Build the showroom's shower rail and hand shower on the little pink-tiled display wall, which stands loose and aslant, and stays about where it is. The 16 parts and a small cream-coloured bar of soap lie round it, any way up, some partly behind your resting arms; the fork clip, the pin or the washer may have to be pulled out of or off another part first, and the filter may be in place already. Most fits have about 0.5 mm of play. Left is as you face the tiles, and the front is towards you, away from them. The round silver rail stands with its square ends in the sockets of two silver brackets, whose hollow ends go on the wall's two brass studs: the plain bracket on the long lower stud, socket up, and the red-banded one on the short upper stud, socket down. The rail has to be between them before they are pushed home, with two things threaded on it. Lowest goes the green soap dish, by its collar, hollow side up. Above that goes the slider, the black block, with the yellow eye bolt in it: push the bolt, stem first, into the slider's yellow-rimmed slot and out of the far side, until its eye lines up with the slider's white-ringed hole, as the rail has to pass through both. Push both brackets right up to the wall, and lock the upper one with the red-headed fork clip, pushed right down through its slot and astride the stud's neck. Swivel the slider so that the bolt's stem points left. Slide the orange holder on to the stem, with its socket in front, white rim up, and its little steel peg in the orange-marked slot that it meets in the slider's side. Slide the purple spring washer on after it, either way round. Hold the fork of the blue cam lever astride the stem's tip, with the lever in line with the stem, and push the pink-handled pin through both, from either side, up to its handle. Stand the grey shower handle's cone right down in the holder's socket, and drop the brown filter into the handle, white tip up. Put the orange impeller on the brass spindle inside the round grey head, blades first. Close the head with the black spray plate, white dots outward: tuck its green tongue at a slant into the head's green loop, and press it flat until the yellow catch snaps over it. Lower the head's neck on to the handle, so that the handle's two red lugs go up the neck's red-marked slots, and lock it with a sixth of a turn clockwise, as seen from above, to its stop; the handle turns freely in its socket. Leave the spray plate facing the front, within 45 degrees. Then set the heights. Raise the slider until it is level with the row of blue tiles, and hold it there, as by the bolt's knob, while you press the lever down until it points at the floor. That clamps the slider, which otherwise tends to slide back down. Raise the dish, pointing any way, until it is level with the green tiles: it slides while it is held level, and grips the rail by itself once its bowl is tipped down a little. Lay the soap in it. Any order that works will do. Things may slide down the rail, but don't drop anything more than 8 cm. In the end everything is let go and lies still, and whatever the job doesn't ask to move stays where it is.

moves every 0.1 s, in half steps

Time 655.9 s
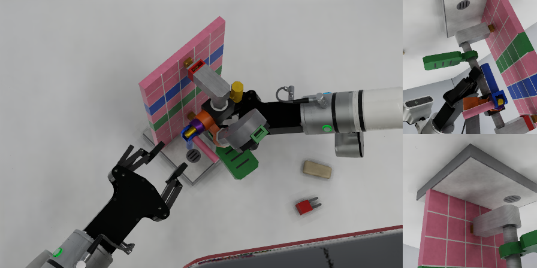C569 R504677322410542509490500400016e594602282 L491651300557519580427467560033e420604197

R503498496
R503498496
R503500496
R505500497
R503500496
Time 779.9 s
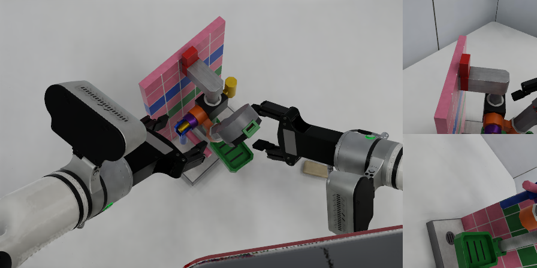C569 R520676320426551544483423561058e618604257 L494654308549567556579493440058e430616217

R492516501472518511500
R494514501476516508500
R494514499481514507500
R492510497501500494500
R493510495517488481500
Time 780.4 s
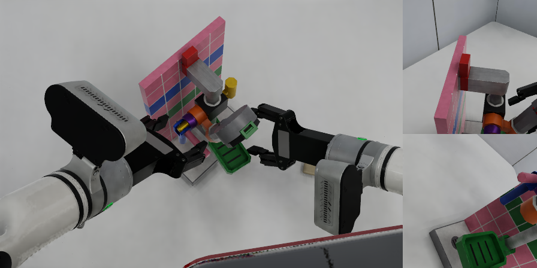C569 R519679319429555544489429570058e617604260 L494654308549567556579493440058e430616217

R493504495524484478500
R495500495526482478500
R499502494524482476500
R499500492524482476500e499506494
R501496494524482476500e500508488
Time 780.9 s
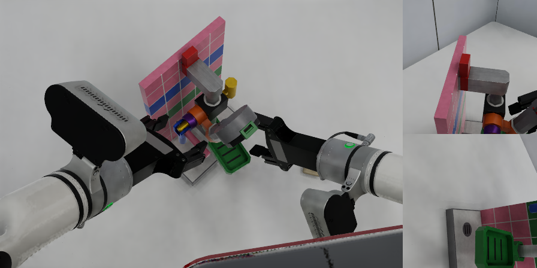C569 R519680318434560546461421547058e616604262 L494654308549567556579493440058e430616217

R500498486518488479500
R496494485520484479500
R498494486520480477500
R502494490522480475500
R503492492522480475500
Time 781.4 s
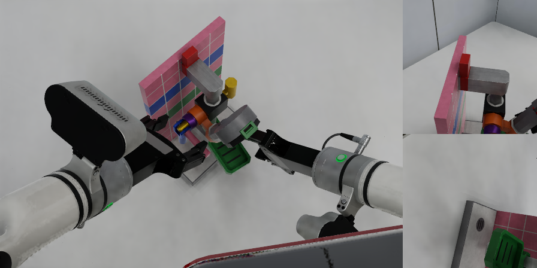C569 R519679314440564547439425524058e616603264 L494654308549567556579493440058e430616217

R502494490520480475500
R502492490522480475500e493496515
R502492490522480475500e492500511
R498494488518480477500
R496494487518478477500
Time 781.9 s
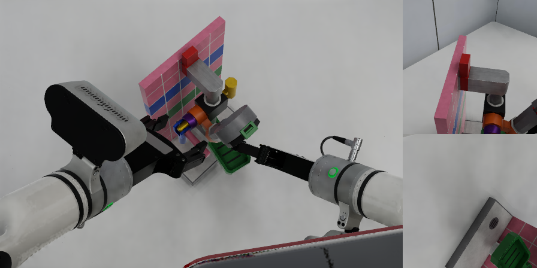C569 R519678311446568549421439497058e614601269 L494654308549567556579493440058e430616217

R498494489518478477500e486502514
R499496492518478475500e485506508
R495498491516480476500
R491500490516478476500
R491500492516478476500
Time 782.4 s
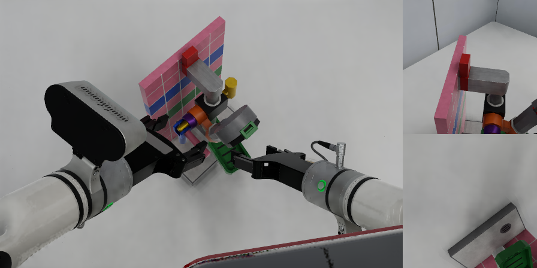C569 R519677309452572550412461472058e609601274 L494654308549567556579493440058e430616217

R491502494516478476500e477516504
R489504494516476474500e476522496
R489512494512478476500
R487514496512478476500
R489514502514480478500e473514504
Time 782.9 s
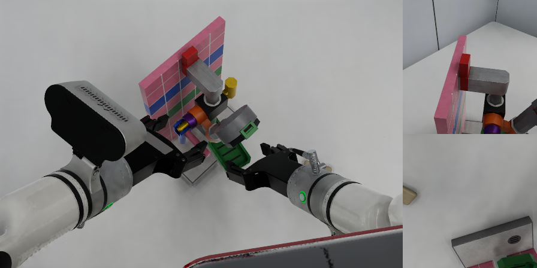C569 R517679309458576551415488449058e602603277 L494654308549567556579493440058e430616217

R488512502511482482500e481520491
R492514501507486485500
R491514503504492490500
R493512505503496496500e494514487
R493510503e500518478
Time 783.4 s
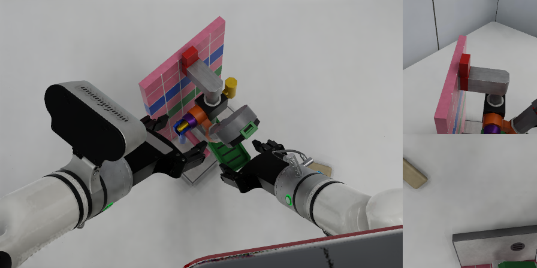C569 R515682310461577551420499440058e598606276 L494654308549567556579493440058e430616217

R495510503498500498500
R495510503
R495506505500498498500e498512486
R496504501e503514480
R498506500
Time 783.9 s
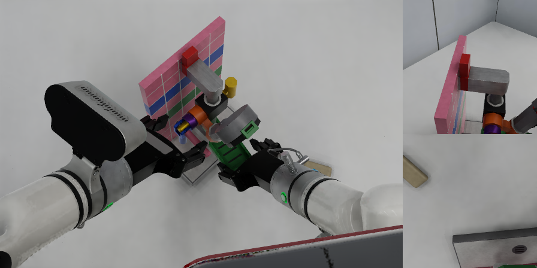C569 R515684310462577551420500439058e598609273 L494654308549567556579493440058e430616217

R496506501
R497506504
R496506501e500510486
R495506503e501512484
R496506499
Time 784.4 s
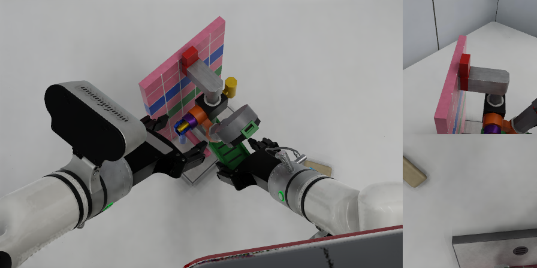C569 R514685311462577551420500439058e598610272 L494654308549567556579493440058e430616217

R496506501
R495506503
R497506504
R495504503
R495504503
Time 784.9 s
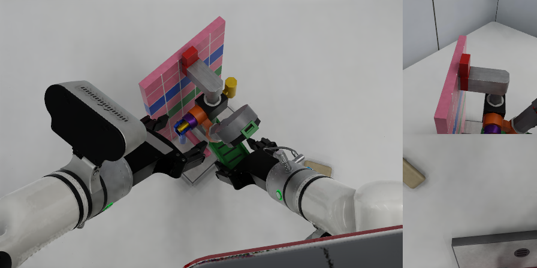C569 R514687312462577551420500440058e597611271 L494654308549567556579493440058e430616217

R496502501e500508488
Re500508488
hold
hold
R498500500500500500460
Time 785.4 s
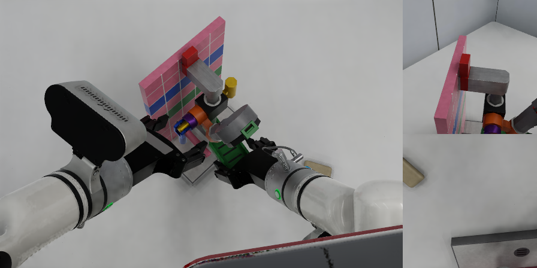C569 R513687312462577551420500440052e597611270 L494654308549567556579493440058e430616217

R498500500500500500460
R500500500500500500460
R500500500500500500460
R500500500500500500460
hold
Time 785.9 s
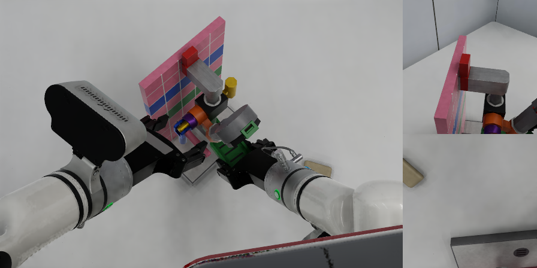C569 R513687312462577550420500440046e597611270 L494654308549567556579493440058e430616217

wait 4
R500498500498498498490
R502496500494494497490
R502494500495492495490
R502494502495494495490
R502494502495496495490
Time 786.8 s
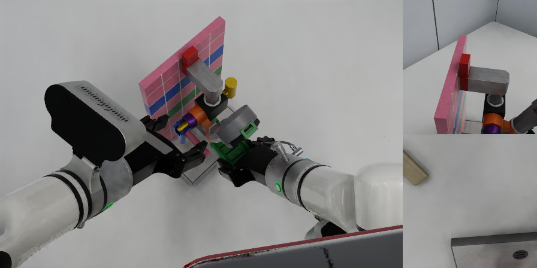C569 R514686312463581546423500437046e597608274 L494654308549567556579493440058e430616217

R504494503496492497490
R503496505500490500490
R503496505500490500490
R503496505500490498490
R503496505500488500490
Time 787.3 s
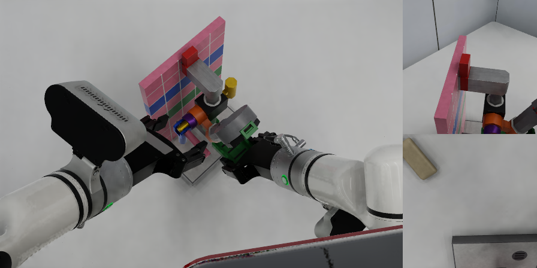C569 R515685313460581542428500431046e599604278 L494654308549567556579493440058e430616217

R503496505500488500490
R503496505500492500490
R503496505502492500490e510492502
R503496505502490500490e510490502
R503496505500492500490
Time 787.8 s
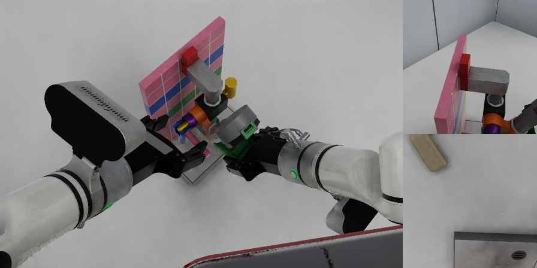C569 R515685314456581539434500425046e602601279 L494654308549567556579493440058e430616217

R503496505498492500490
R503496505500490500490
R503496505500488500490
R503496505500492500490
R501496504500492500490
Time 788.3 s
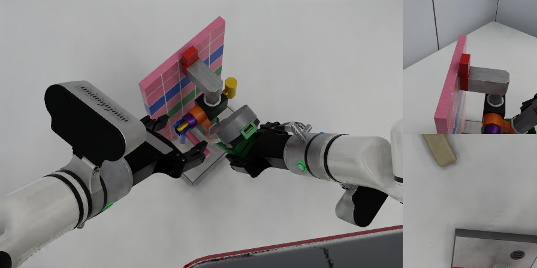C569 R516684315453581535440500420046e604596282 L494654308549567556579493440058e430616217

R503496505500492500490
R503496505500490500490
R503496505500490498490
R503496505500490498490e505488505
R503496505500490500490e508490503
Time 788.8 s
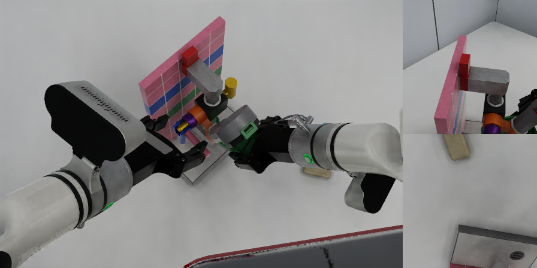C569 R517683316451582531447501415046e605592285 L494654308549567556579493440058e430616217

R502496502
R501496504500494500490
R501496504500490500490
R503496507500490500490
R503494507500490500490
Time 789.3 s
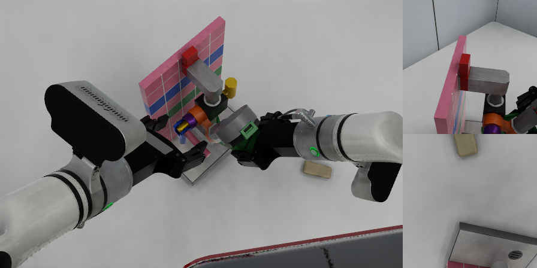C569 R517683317449581527453500412046e605588287 L494654308549567556579493440058e430616217

R501494504500490500490
R501494506500492500490e503488505
R501496504500494500490e504498499
R502496502500496502490
R501494504500492500490
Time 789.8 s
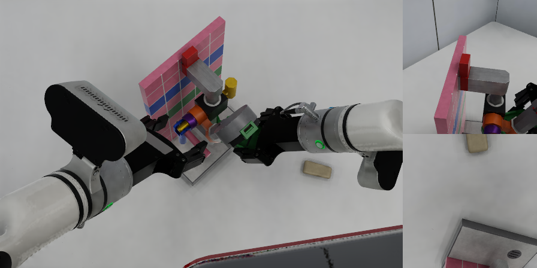C569 R518682317447581524459500409046e605585288 L494654308549567556579493440058e430616217

R501494506500490500490
R501494506500490500490
R501494506500492500490e497484508
R499492508500492500490e497486506
R499494504
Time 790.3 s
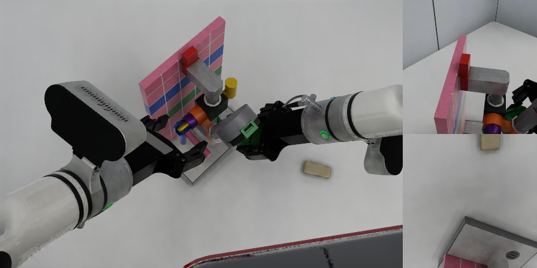C569 R518682318446582520467500406046e603580292 L494654308549567556579493440058e430616217

R499494506500494502490
R499494506502490500490
R499492508500492500490e486476514
R499492508500492500490e490482509
R499492506498496502490
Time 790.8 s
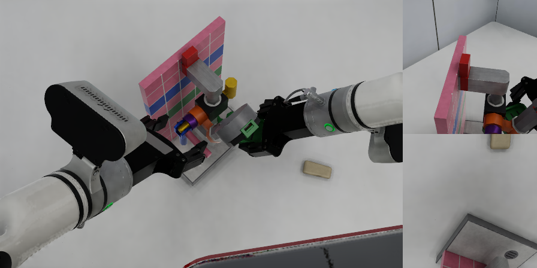C569 R519681320444582516475501403046e601575294 L494654308549567556579493440058e430616217

R499492508500492502490
R499494504e524532480
R498500498494504501490
hold
hold
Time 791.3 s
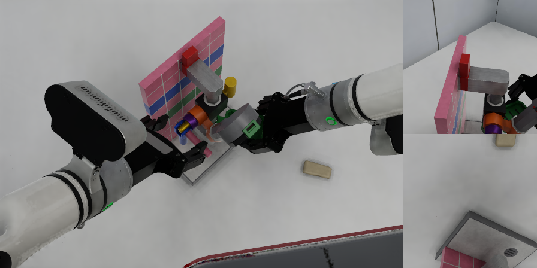C569 R519680320444581514477500403046e603578292 L494654308549567556579493440058e430616217

hold
hold
hold
R500500500501500504490
R500504500503500509490
R500506500500502510490
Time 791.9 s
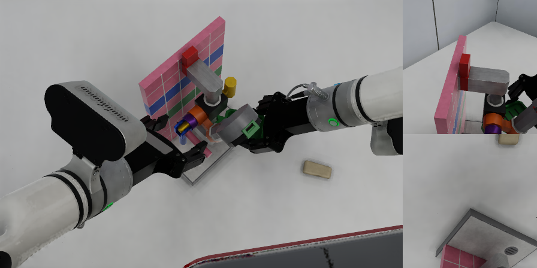C569 R519680320441579514478501402046e605581291 L494654308549567556579493440058e430616217

R498508500502502512490e526548464
R498506498501502508490e518534475
R501504496
R500500500
hold
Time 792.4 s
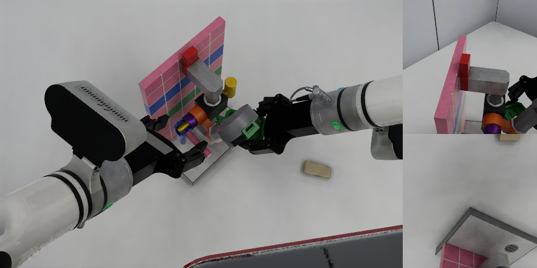C569 R518681320438577515477501403046e608586287 L494654308549567556579493440058e430616217

hold
hold
R500500500500500500514
R500500500500500500512
R500500500500500500510
hold
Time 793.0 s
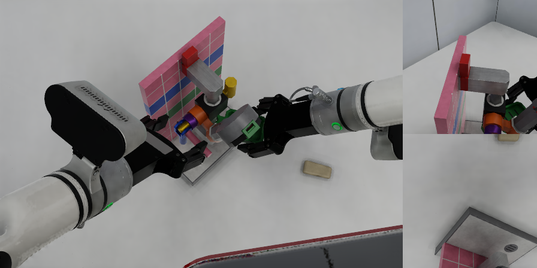C569 R518681320438577515477501403056e609585286 L494654308549567556579493440058e430616217

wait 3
R512486498
R525470494
R531468495
R529474495
R524482488499502496500
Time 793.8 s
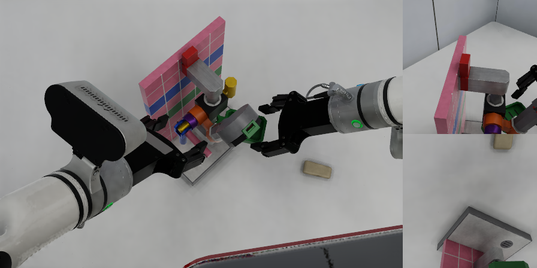C569 R523675318438577515476500403056e613580285 L494654308549567556579493440058e430616217

R521490481499502494500
R517490483501498494500e513480496
R519492483501498494500e516492490
R524500478499500494500
R524502476499498492500
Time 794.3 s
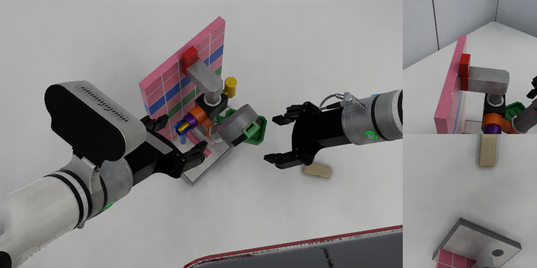C569 R528674313442580514476500403056e616575285 L494654308549567556579493440058e430616217

R524500480499500492500
R522500479499500492500e517504485
R519500481499500494500e517508483
R521508481497500493500
R525512482497500491500
